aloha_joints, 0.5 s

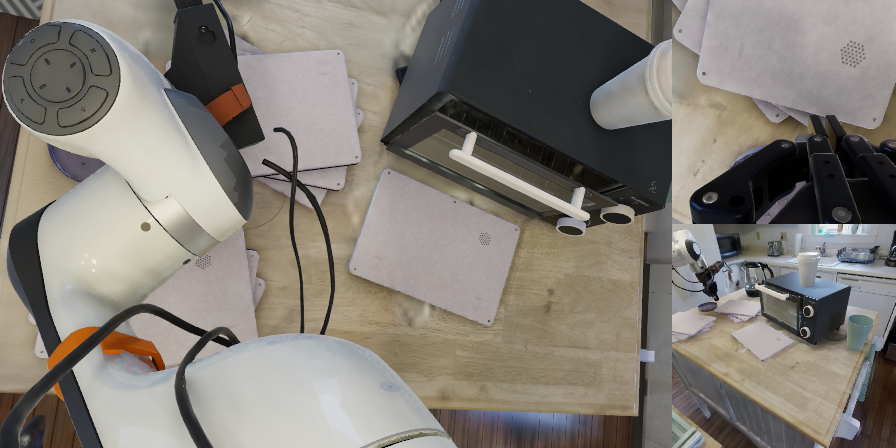R joints 22 31 1 -107 -18 141 -75, 618 234 79, 16 -14 -98, -92 -39 -9, 8. Camera 454 202 735, 7 -26 -96, -3 -97 26
[0.386, 0.535, 0.021, -1.866, -0.322, 2.462, -1.306, 0.09]

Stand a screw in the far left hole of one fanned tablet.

[0.366, 0.678, 0.107, -1.606, -0.180, 2.291, -1.318, 0.09]
